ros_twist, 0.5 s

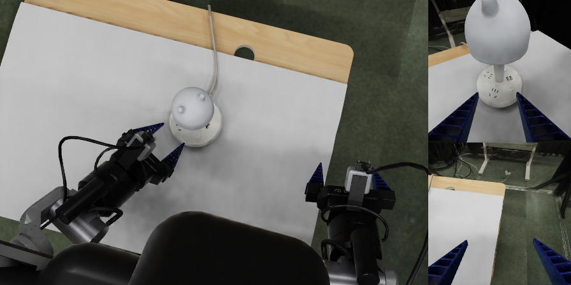R 329 -228 161, 79 11 -61, 17 -99 4, 103. L 308 141 118, 78 -43 -45, -48 -88 0, 60. Camera 142 1 1288, 15 4 -99, 26 -96 0

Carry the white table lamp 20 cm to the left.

right_twist: {linear: {x: 0.000, y: 0.000, z: 0.000}, angular: {x: 0.00, y: 0.00, z: 0.00}}
right_gripper: {position: 0.103}
left_twist: {linear: {x: 0.094, y: -0.056, z: -0.005}, angular: {x: 0.00, y: 0.00, z: 0.00}}
left_gripper: {position: 0.060}
